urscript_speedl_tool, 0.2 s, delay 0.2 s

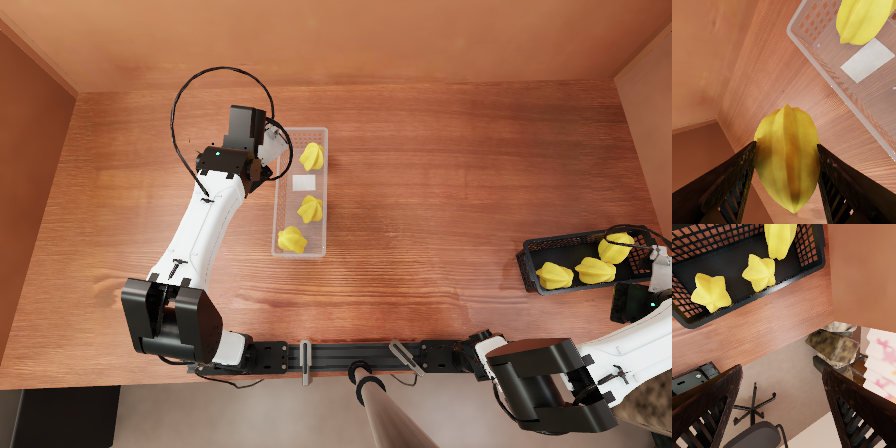R 544 681 50, 35 94 -1, 89 -34 -30, 81. L -216 712 378, -27 83 49, 60 54 -59, 60. Camera 896, -2 95 31, 100 2 0

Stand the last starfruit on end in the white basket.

speedl(in_tool([0.000, 0.000, 0.000, 0.00, 0.00, 0.00]), a=5) # right
rq_move(30) # right
speedl(in_tool([0.144, 0.022, -0.022, -0.56, 0.16, 1.03]), a=5) # left
rq_move(110) # left
